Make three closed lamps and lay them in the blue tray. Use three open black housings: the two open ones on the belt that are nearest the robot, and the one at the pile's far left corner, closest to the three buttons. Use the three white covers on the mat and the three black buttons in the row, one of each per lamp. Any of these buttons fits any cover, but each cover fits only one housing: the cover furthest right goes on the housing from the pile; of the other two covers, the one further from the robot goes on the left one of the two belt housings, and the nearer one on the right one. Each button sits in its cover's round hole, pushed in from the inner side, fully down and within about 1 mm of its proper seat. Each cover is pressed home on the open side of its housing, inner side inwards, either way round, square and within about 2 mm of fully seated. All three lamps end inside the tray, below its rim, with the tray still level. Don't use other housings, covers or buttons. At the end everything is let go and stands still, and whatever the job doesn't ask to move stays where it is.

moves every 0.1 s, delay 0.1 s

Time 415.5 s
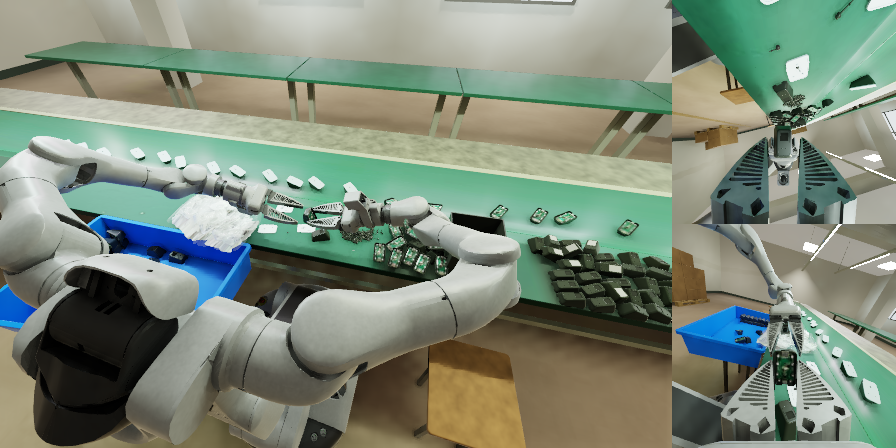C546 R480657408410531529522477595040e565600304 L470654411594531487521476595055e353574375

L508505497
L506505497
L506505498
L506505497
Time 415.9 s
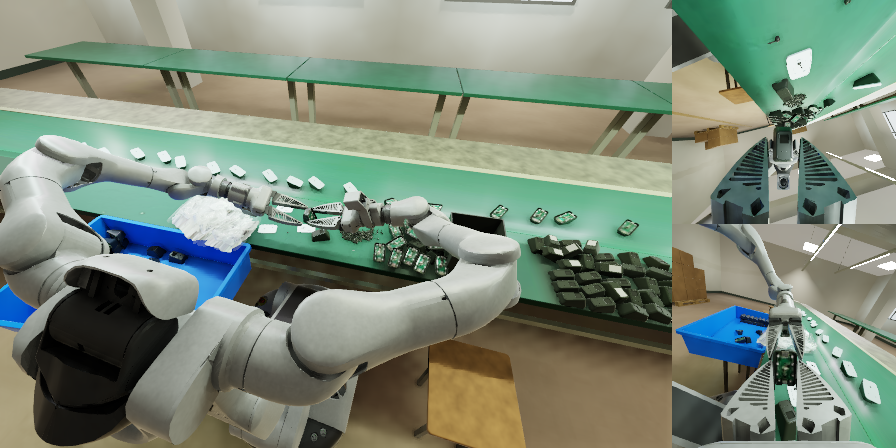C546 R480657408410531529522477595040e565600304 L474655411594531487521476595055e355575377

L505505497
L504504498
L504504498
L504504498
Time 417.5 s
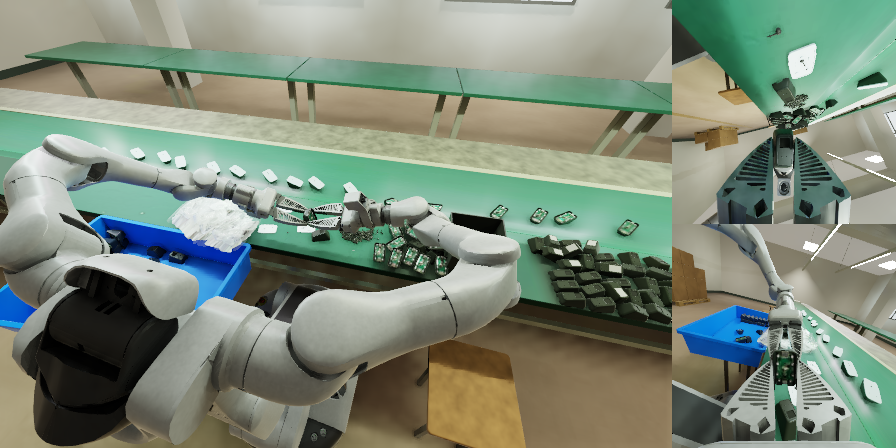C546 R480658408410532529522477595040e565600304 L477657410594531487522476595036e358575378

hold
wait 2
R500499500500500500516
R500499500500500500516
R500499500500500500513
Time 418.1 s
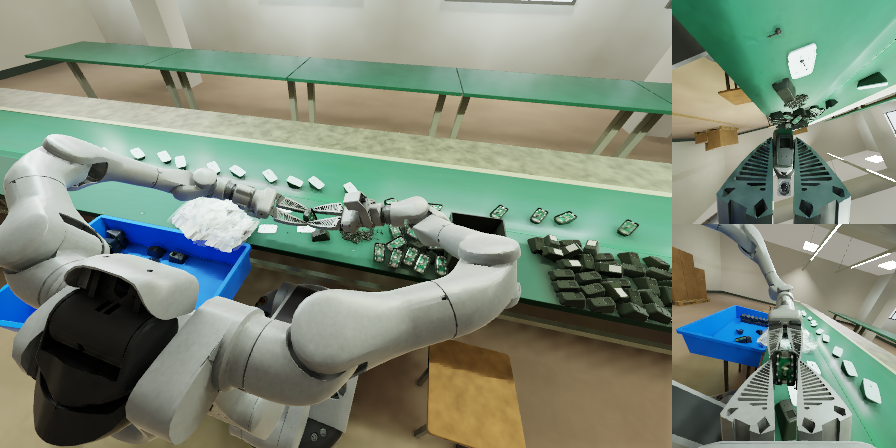C546 R480658408410532529522477595047e565600304 L477657410594531487522476595036e358575378

hold
hold
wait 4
R504498498 L495498501
R509497497 L491496502
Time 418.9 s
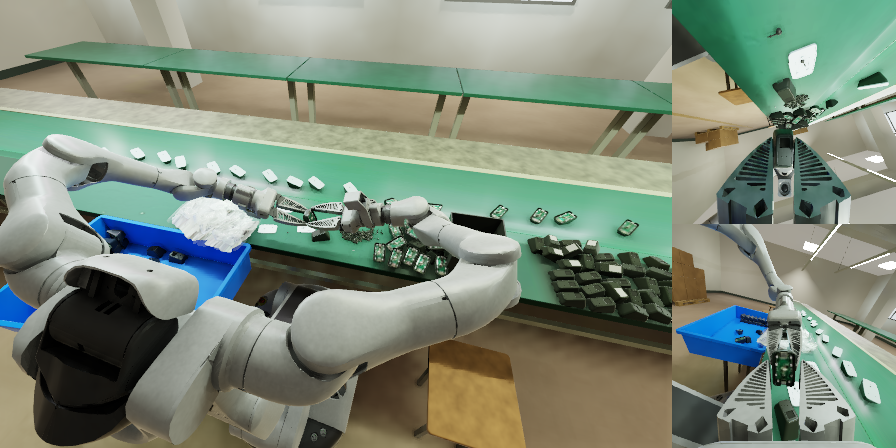C546 R480657408410531529522477595054e565600304 L477657410594531486522476595036e358575378

R518494495 L486495505497497501490
R526492494501499499500 L484494506495495501490
R526494495503497496500 L489495506490492501490
R522497498506495493500 L495496506486490501490
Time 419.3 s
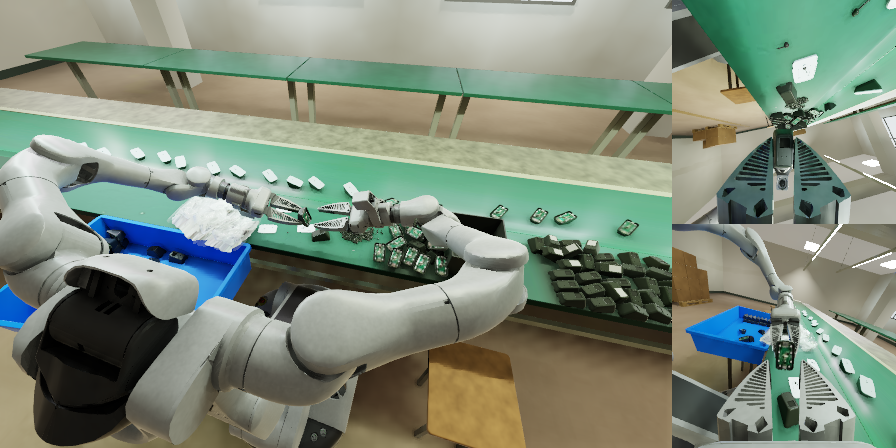C546 R487656405409532527520477595054e566600302 L472656411594532488518481597036e353574375

R517501500508492489500 L498499504485489502490
R512505502509490486500 L499500503484488502490
R510506503510489485500 L499499504484488502490
R509506503510489485500 L499499504484488502490
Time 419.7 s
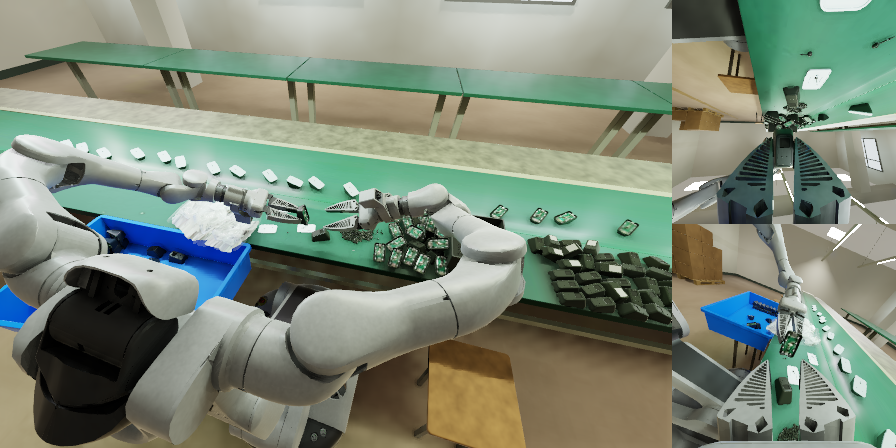C546 R495657405413544521506465594054e565598305 L471657412594532495504503600036e349572372

R509506503510489485500 L500499505485488502490e485498488
R509505503510489485500 L500500504484488502490e485499488
R510505503510489485500 L499500504484488502490
R510505503510489485500 L499500503484488502490
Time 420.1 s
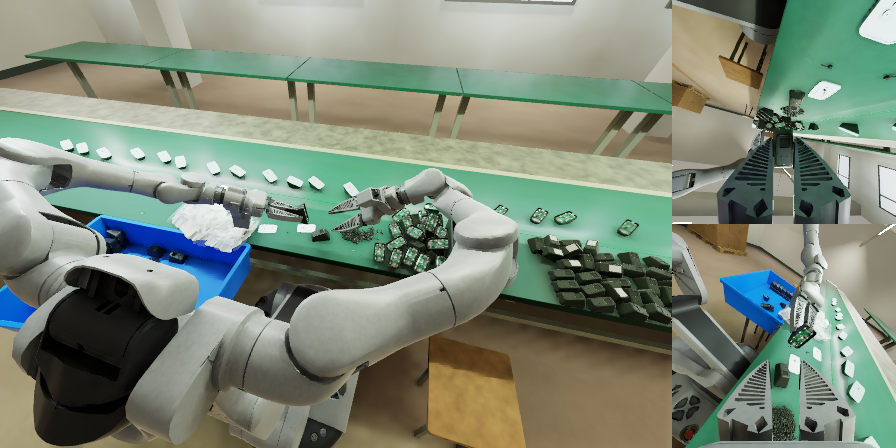C546 R499660406421559516484455588054e563594310 L470657413594535503487525596036e344571368

R509504504510489485500 L499500503484488502490
R509504504510489485500 L499501502484488502490
R509504504511489485500 L499501502484489502490
R508504503510489485500 L499501502484489503490
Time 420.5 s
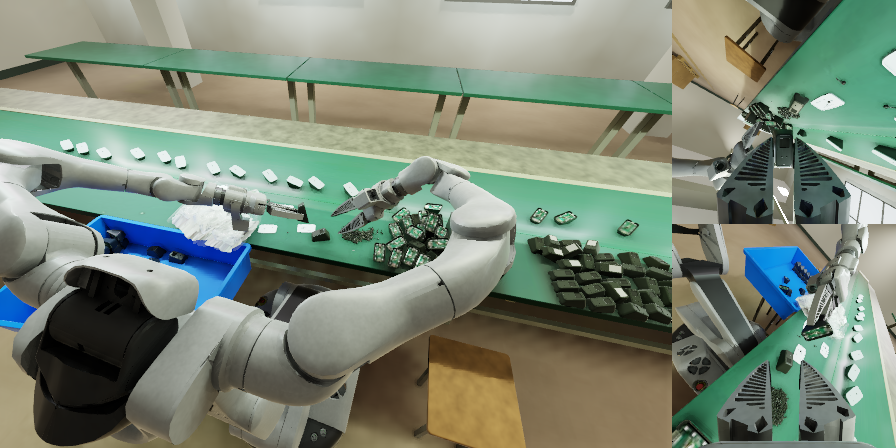C546 R504663407433573513461450577054e562590314 L470658414592539511471545584036e341569365

R507503503510489486500 L499502503484488503490
R508503503510488486500 L499502503485488502490
R507503502509489487500 L499502503486489502490
R505502502508491488500 L500501503487491502490
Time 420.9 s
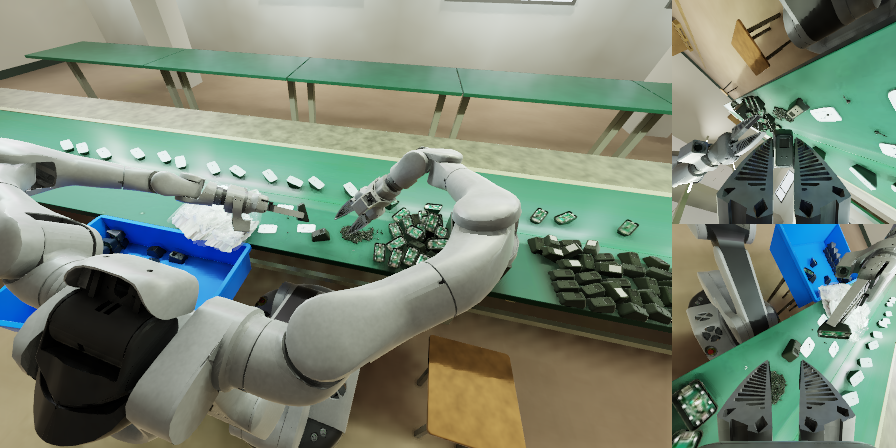C546 R508665408447583515440451564054e561585314 L469660416588545517456561566036e340567363

R504501502506493491500 L500501502490493501490
R504500503506493490493e500498499 L499502502490493502490
R504501502506493488493e500497499 L499502502489492502490
R503504500504494490486 L501501501491493501490
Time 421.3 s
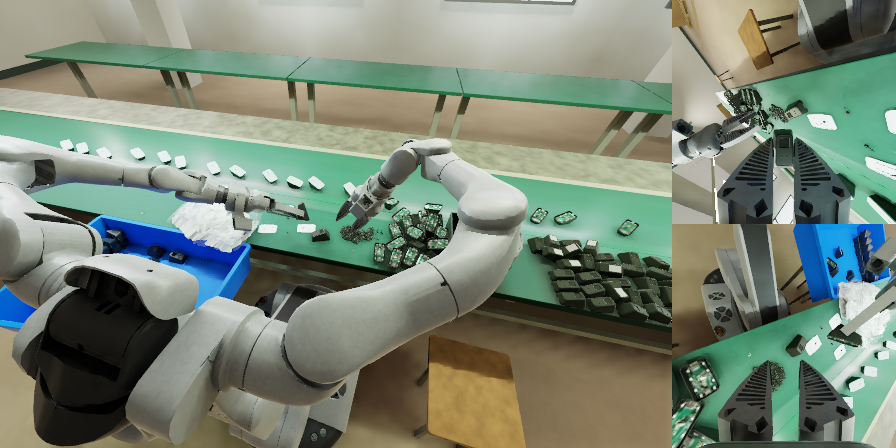C546 R509665409456588517429454553052e561583314 L468661417585549519449569552036e340566363

R503501501504494489486 L500502501490493501490
R502499502505493487486 L500502502488492502490
R500498502505494489486 L500503502490493502490
R499498502503497494487 L500501501496497501490
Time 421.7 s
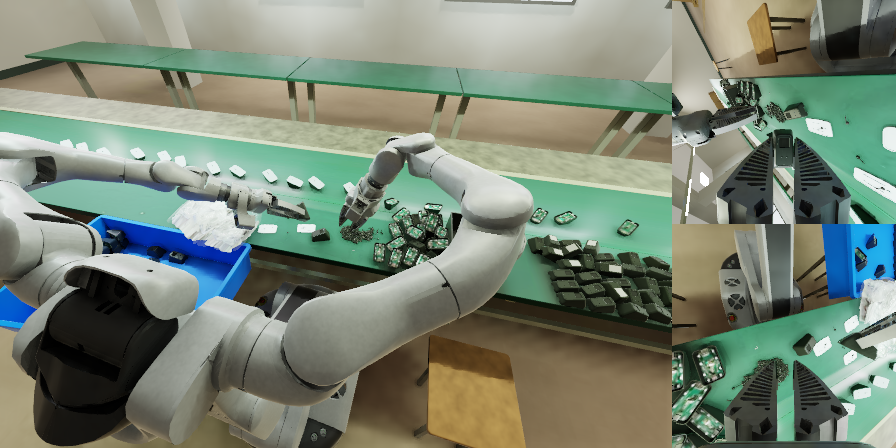C546 R511667409469593519418464545029e561580314 L468662418582553521443574535036e341565364

R500498502501499498494
R502499502
R502499501
hold
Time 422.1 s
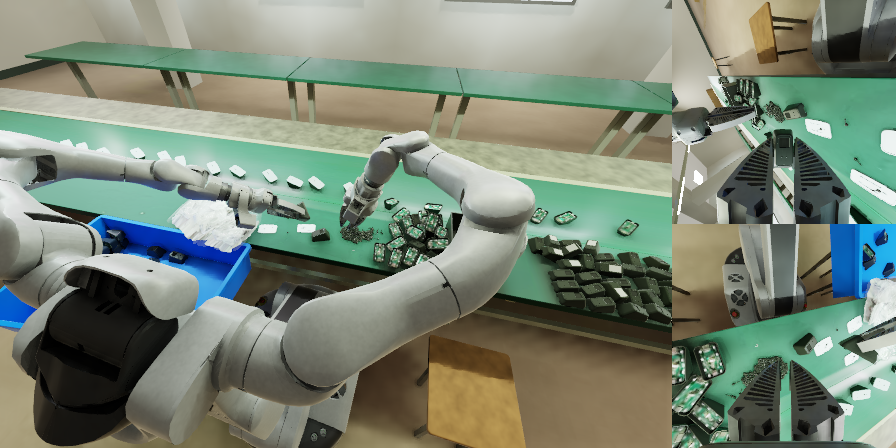C546 R510666409473594520416467542016e561579314 L468662419581555521441575531036e342564364

hold
R501500501503496493500 L499501502493495501490
R502500501505492486500 L499503504487490502490
R498498501506491483500 L499503504485489502490
R499498502507491483500 L499504505485489502490
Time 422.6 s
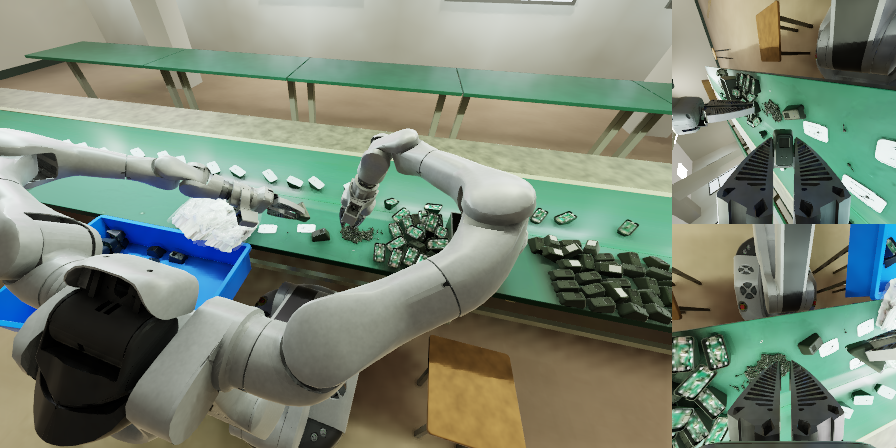C546 R511666409484596523409476535016e560577314 L468663419578558522438577516036e343563364

R499499501506492484500 L499504507485488503490
R500501500505492485500 L498506506485488503490
R500502499504494488500 L498506506485489503490
R499502499503496492500 L498507506485489503490
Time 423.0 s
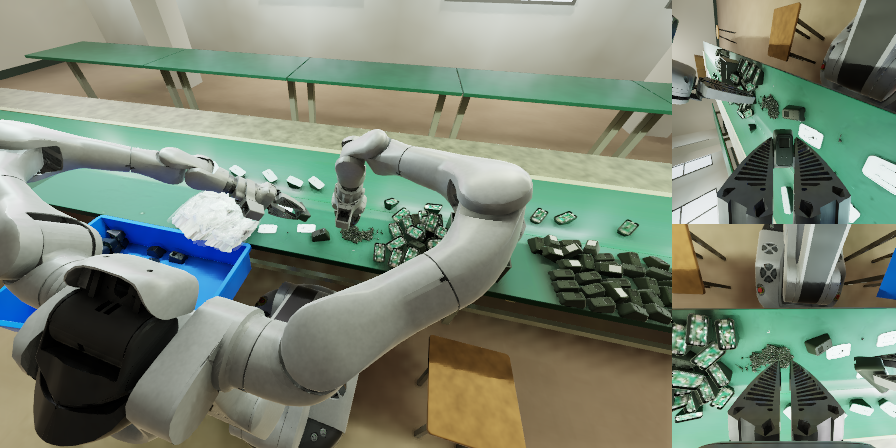C546 R511665410502595531403495523016e559573316 L468664421573565521436576488036e346560366

R500501499501498496500 L498507506485488503490
R500502499 L497507505485488502490
R501502499 L498507506485488502490
R502502498 L498507506485488503490
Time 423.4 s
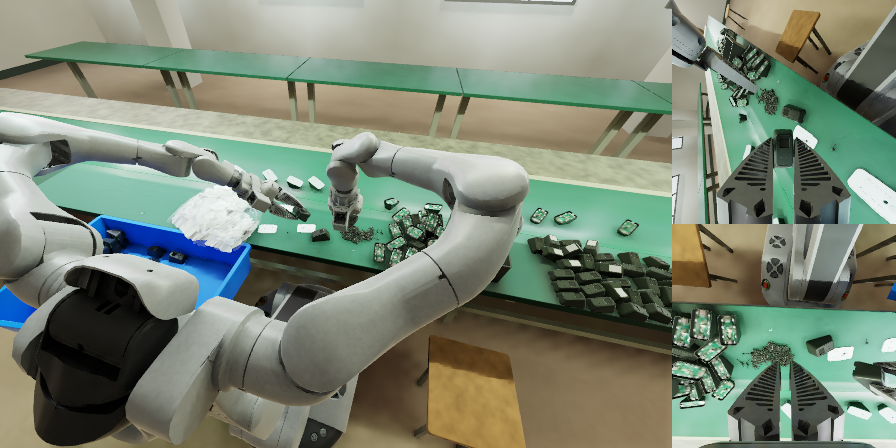C546 R510665410506594533402499520016e558572317 L467665422568571518437569465036e350558368

R502502498 L498508506486487504490
R502502498e499492499 L498508505487487504490e509501506
R501502499e498491499 L498508505487486503490e509502506
R498498502 L497511504486486503490
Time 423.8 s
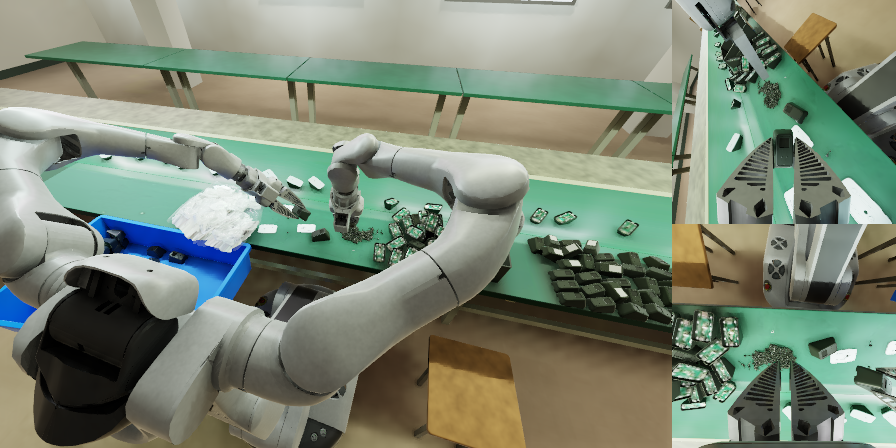C546 R511666410506594532402500520016e558571317 L467667424562577514445556438036e355557371

L497510504486486504490
L498509505487486504490
L498509505487486504490
L498509504487486504490
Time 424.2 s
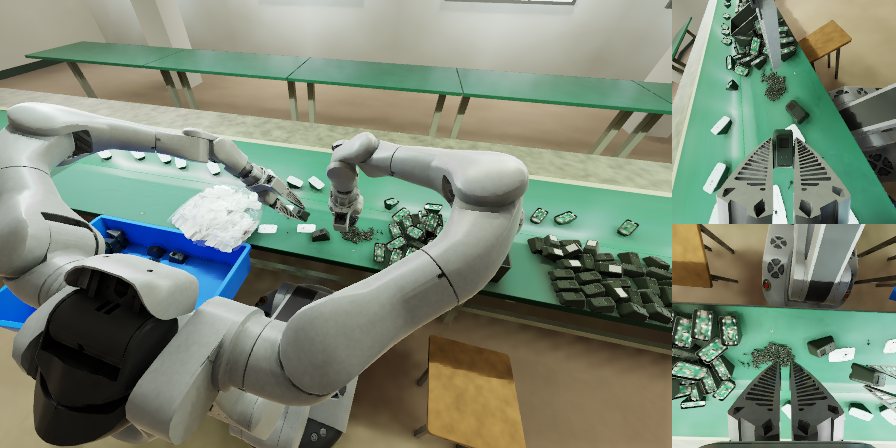C546 R511665410506594532402500520016e558570317 L467669426557581511456542421036e359556373

L498509504487486504490
L498509504487486504490
L498509504487487504490
L498508504488488504490e515507508
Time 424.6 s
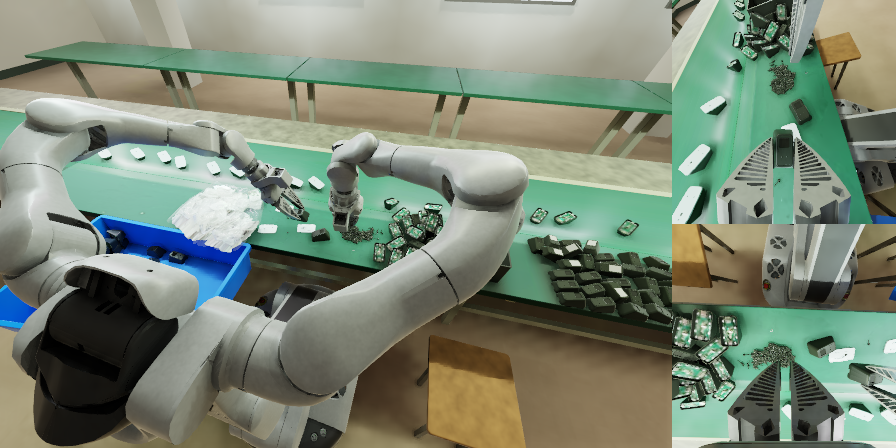C546 R511666410506594532402500520016e557570317 L467671427551586506474522406036e366555376

Re499494499 L499507503492491503490e509508506
Re499494499 L497509501491491503490
R500497501 L498509501490490503490
L499506503493492502490
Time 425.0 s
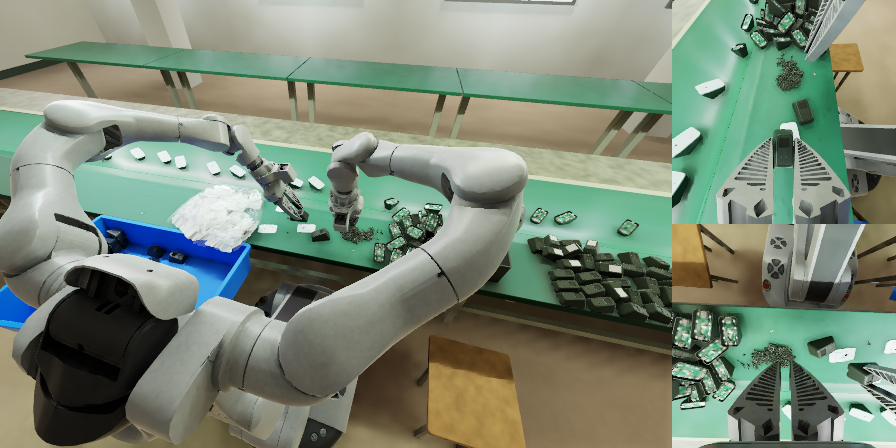C546 R511666410506594532402500520016e557569317 L466672428547588501487508401036e371557378

L499505501494495501490
L499504500495495501490
L500503500497497501490
L500503500
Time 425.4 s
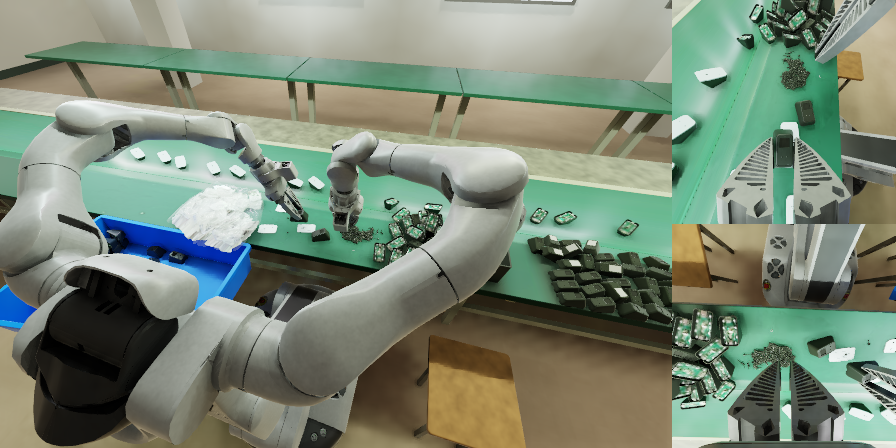C546 R511665410506594532402500520016e557569317 L466673429546589498495500400036e374558379

hold
hold
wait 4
L504501498500499500507
L507502496
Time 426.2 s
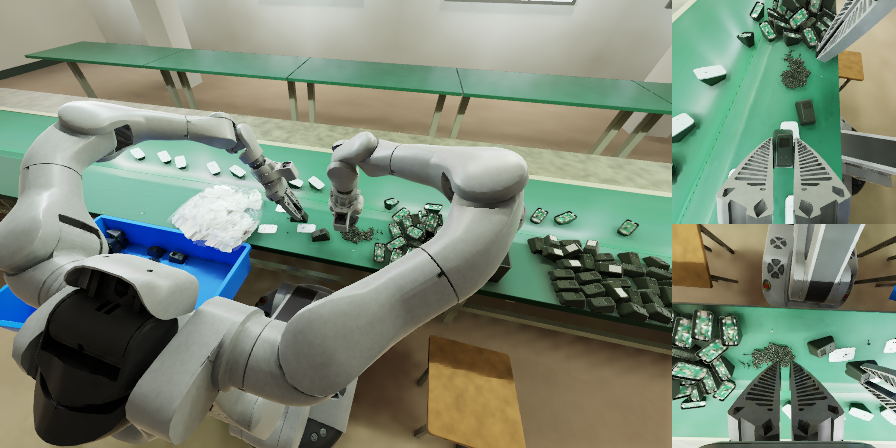C546 R511665410506594532402500520016e557568317 L467674429546589498495500400036e375558379

L512506492
L516508489500499501500
L513509490
L507510494499499500500
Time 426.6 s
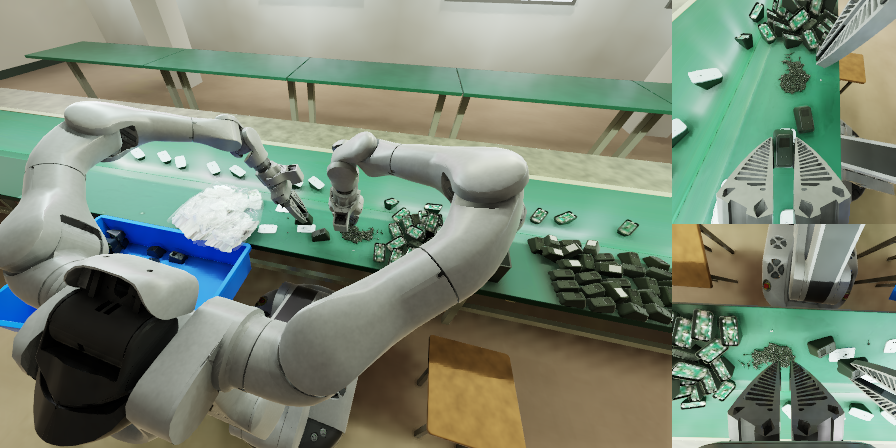C546 R511665410506594532402500520016e557568317 L472676426546589498497500400036e378559380

L503511497
L501510499
L501508500
L500507501
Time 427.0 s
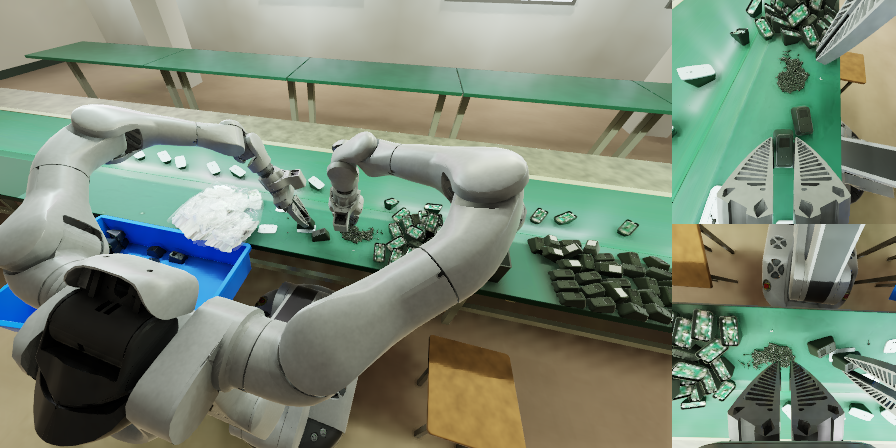C546 R511665410506594532402500520016e557568317 L473679425546589498497499400036e379561381

L500506502
L500506502
L499506502
L499505502
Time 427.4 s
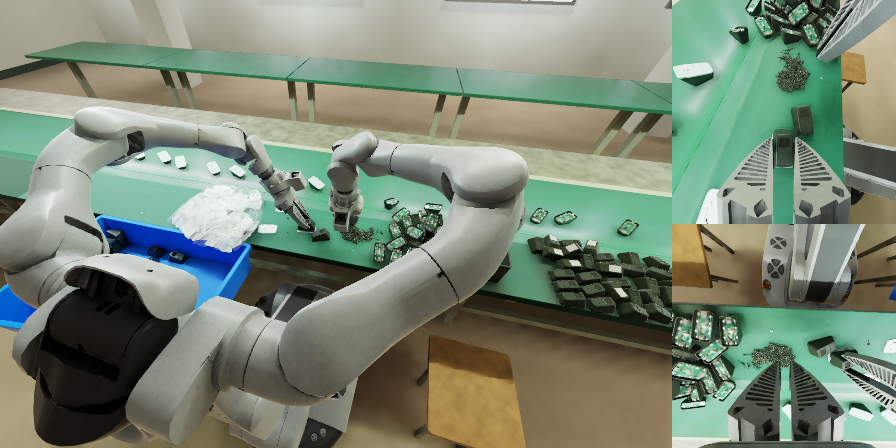C546 R511665410506594532402500520016e557568317 L473681424546589497497498400036e379562381

L498505502
L498505502
L498505502
L498505502
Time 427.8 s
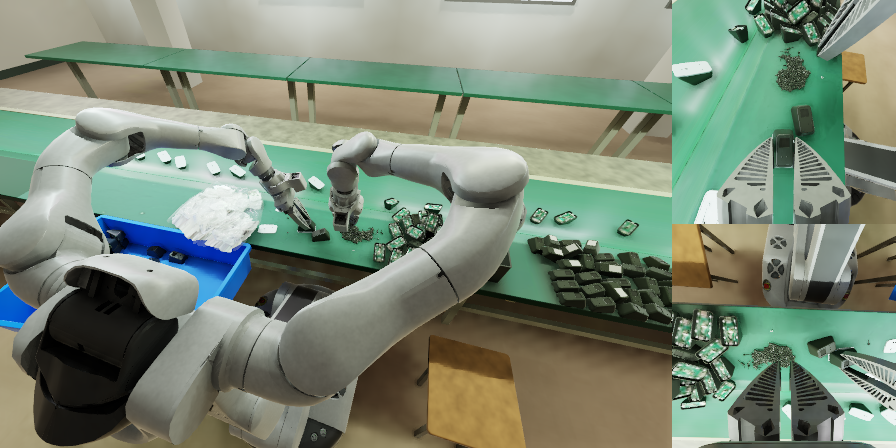C546 R511665410506594532402500520016e557568317 L473682424546589497498498400036e379562382

L498505502
L498505502
L499504502
L499503501
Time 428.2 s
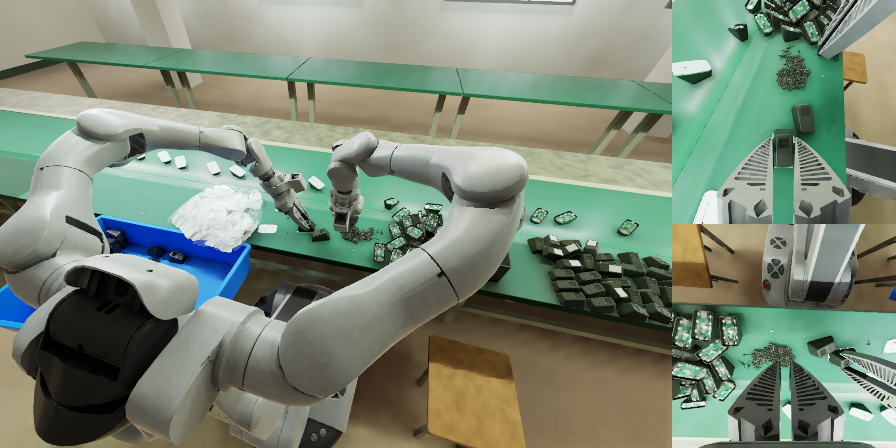C546 R511665410506594532402500520016e557568317 L473683425546589497498498400036e379563382

L499500501
L498498501
L498491501e494499499
L497484502
L489484502
L481484502
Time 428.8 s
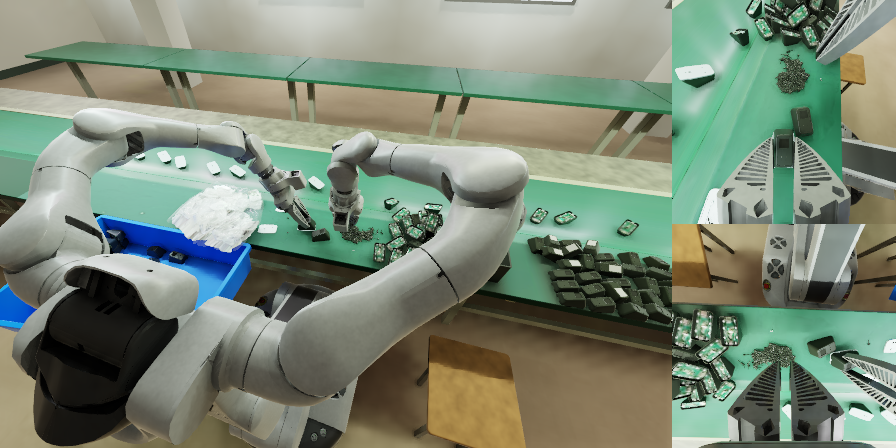C546 R511665410506594532402500520016e557568317 L473679424546589497497498400036e377562381

L483488504
L489493504
L492497502
L492498501
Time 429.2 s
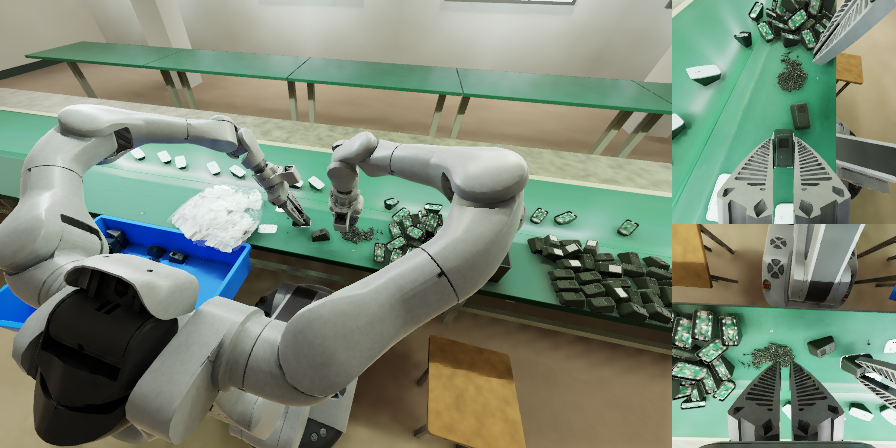C546 R511665410506594532402500520016e557568317 L468675425546589497497498400036e373560379

L492498502
L494498502
L496499502
L497500502
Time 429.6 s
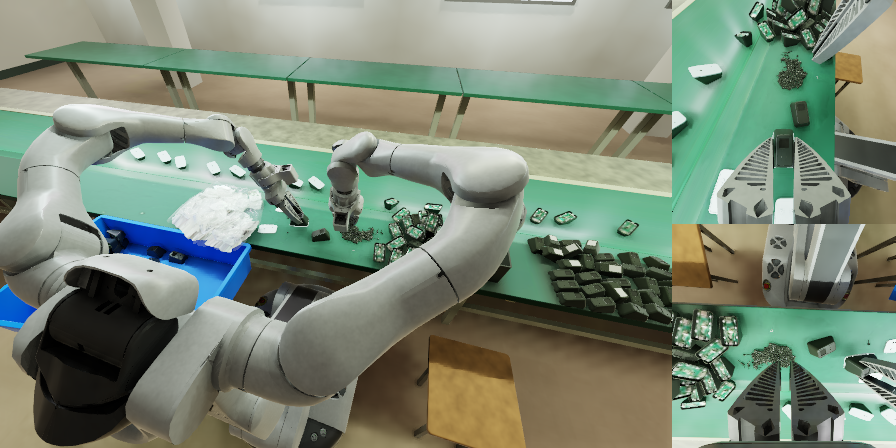C546 R511665410506594532402500520016e557568317 L467674425546589497498498400036e372559379

L497500502
L498500502
hold
hold
